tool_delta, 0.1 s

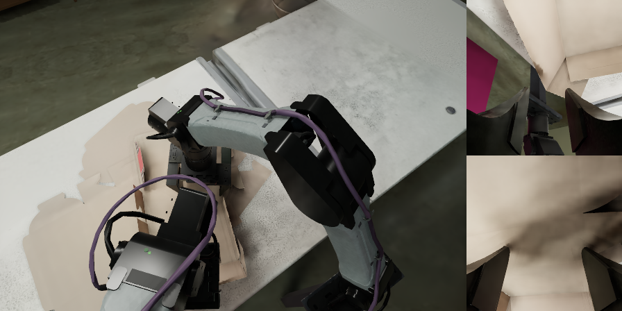R -76 665 255, -3 100 3, 100 3 -1, 86. L -35 568 54, 1 100 6, -1 -6 100, 43. Camera 685, 0 89 46, 100 0 0

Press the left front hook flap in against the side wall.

R495507511496498500501 L532467503498504499500
